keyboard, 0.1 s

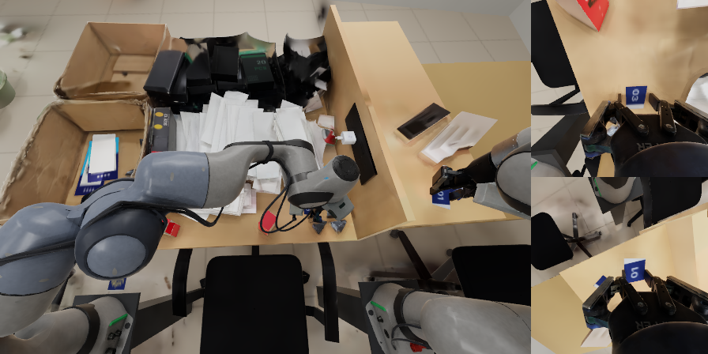R 477 520 184, 0 100 -1, -95 0 32, 45. L 191 785 211, -2 100 -2, 12 2 99, 64. Camera 793, 2 92 40, 100 -3 0

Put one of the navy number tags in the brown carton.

R> x40 L> a3 r7 s1 j1
